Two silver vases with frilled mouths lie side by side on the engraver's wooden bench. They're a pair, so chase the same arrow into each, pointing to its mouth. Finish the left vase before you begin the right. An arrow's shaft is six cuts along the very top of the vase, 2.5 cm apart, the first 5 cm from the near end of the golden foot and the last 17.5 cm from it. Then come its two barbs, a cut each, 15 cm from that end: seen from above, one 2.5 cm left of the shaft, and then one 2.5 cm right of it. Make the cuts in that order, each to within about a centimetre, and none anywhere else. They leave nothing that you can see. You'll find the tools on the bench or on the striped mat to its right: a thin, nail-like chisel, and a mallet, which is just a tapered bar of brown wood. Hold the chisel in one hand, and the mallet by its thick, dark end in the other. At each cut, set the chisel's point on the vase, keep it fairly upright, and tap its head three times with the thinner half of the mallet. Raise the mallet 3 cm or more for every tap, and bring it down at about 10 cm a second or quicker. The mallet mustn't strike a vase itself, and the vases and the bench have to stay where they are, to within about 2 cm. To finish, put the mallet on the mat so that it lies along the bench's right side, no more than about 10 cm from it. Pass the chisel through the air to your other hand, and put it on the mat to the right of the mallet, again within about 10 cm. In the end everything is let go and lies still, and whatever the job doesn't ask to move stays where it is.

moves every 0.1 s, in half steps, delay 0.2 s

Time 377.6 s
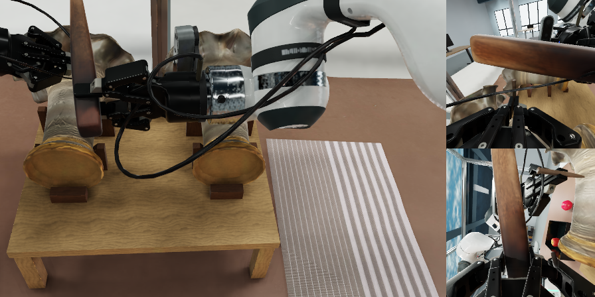C547 R463607367401500483496598519042e603549306 L457621402587537532528514405006e379540278

R504502500 L495516503
R506502499 L496514505
R506502499 L497514506
R505502497 L497514506
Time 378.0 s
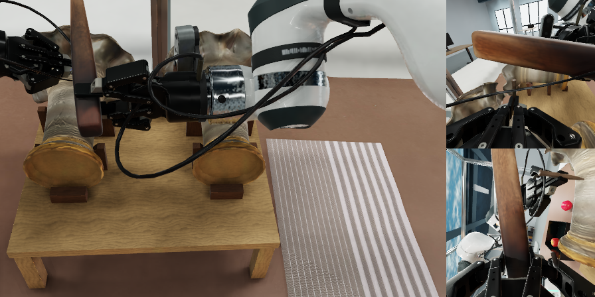C547 R463607367401500484497598519042e604549306 L456622402587537531529513405006e379540278

R505502497 L499514507
R505502497 L499512507
R505502497 L502512508
R504502495 L502512508
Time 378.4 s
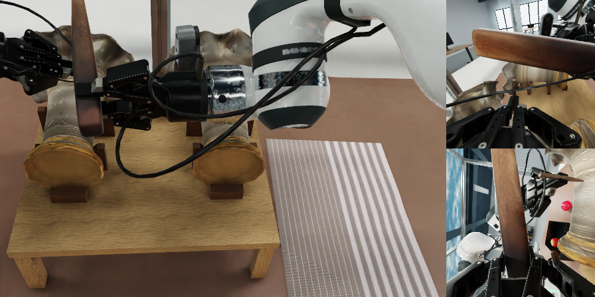C547 R463607367401500484497598519042e604549306 L455622401587538531528513405006e379540278

R504502495 L502512508
R504500495 L502510508
R504498498 L502508508
R504498498 L500504509
R504498498 L500500509
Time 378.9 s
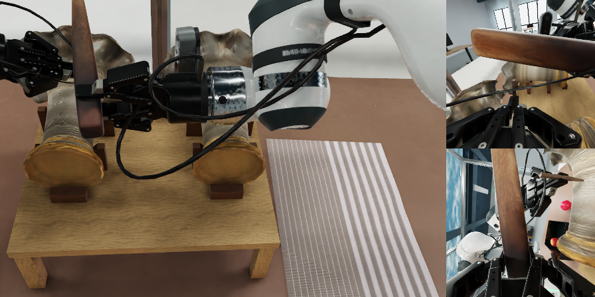C547 R463608367401500484497598519042e604549306 L455624401587538531528515405006e379540278

R504498498 L500498509
L500498509
L502498508
L501498506
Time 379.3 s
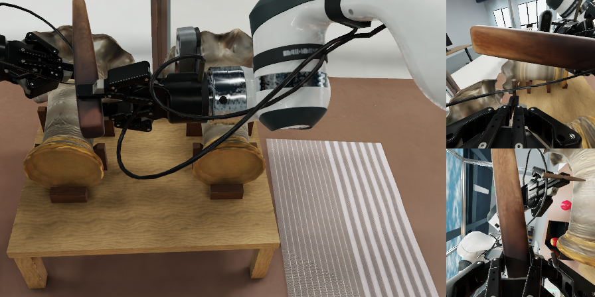C547 R463608367401500484497598519042e604549306 L455624402587538531527515405007e379540279

hold
hold
hold
hold
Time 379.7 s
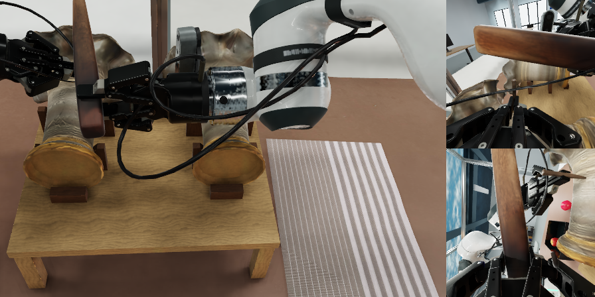C547 R463608367401500484497598519042e604549306 L455624403587537531528515405007e379540280

hold
hold
hold
R498500501455500493490 L498502501
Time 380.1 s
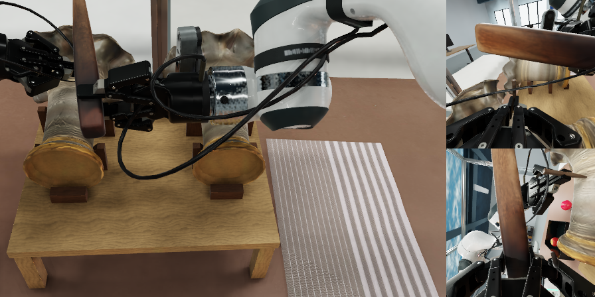C547 R464608366401500483497598519042e604549306 L455624403587537531528515405006e379540280

R498500501407500484490 L496504505
R498500501405500484490 L496504505
R498500501422500486490 L496504505
R497502504499500498490 L495504503
R496520502560500506490 L494502506
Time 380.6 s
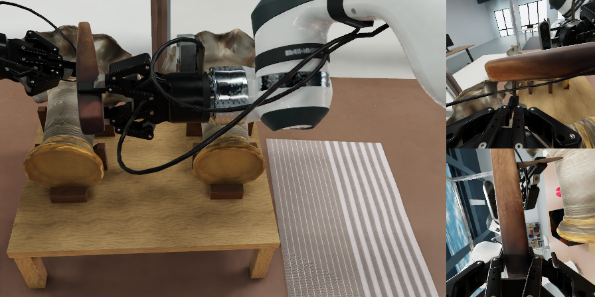C547 R464605366401498483501599483042e604549306 L455624403587537531528515405006e379540280

R494526501588502511490 L495504503
R493520504591502512490 L496504502
R492514507551500506490 L497506499
R490510507513500500490 L497506499
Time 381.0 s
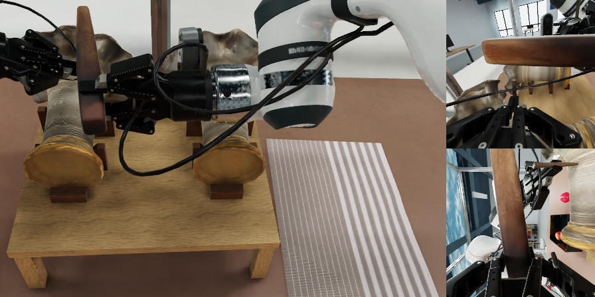C547 R465606366401499483496599516042e605548305 L455624403587537532528515405007e379541280

R489510506450500488490 L497506499
R489510506403500480490 L497506499
R489510506401500481490 L497506499
R489510506419500485490 L497506499
